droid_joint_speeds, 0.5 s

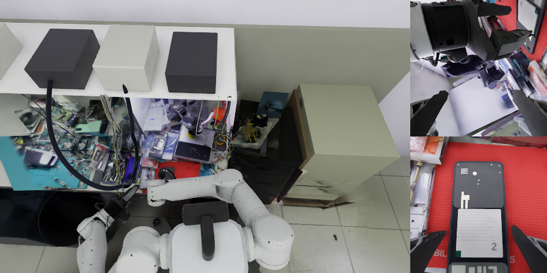R joints -30 -103 -7 -73 124 -5 -84, 375 186 32, 46 -2 -89, -5 -100 0, 82. L joints 129 -53 -114 -92 103 -35 59, 325 308 150, 72 -69 0, 33 34 -88, 82. Camera -96 8 1237, 53 -4 -85, -8 -100 -1

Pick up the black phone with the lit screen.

[0.08, -0.03, -0.14, 0.04, 0.11, -0.08, 0.08, 0.00, 0.00, 0.00, 0.00, 0.00, 0.00, 0.00, 0.00, 0.00]
